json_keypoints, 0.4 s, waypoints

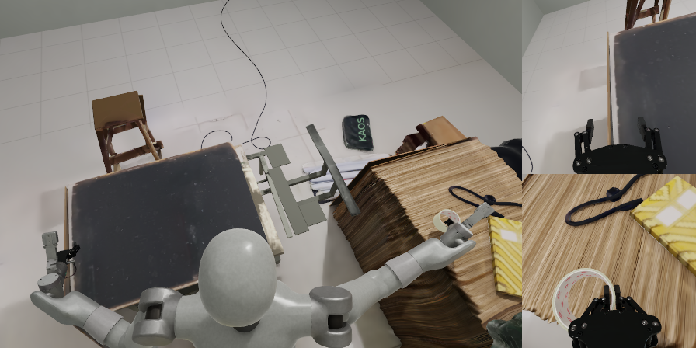R 359 -839 147, 43 -57 -71, -79 -61 1, 8. L 288 733 86, 72 38 -58, 32 -93 -20, 70. Camera -98 -23 1304, 52 -2 -86, -1 -100 2
{"right": {"points": [308.2, -770.8, 231.4, 370.3, -830.3, 146.6, 348.3, -847.1, 146.8]}, "left": {"points": [201.0, 688.2, 155.3, 302.5, 692.0, 77.3, 273.5, 774.9, 94.9]}}

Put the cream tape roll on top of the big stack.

{"right": {"points": [307.5, -771.4, 223.2, 366.5, -832.9, 138.2, 350.6, -845.0, 138.3]}, "left": {"points": [201.0, 688.1, 155.4, 302.7, 691.4, 77.3, 273.3, 775.2, 95.1]}}
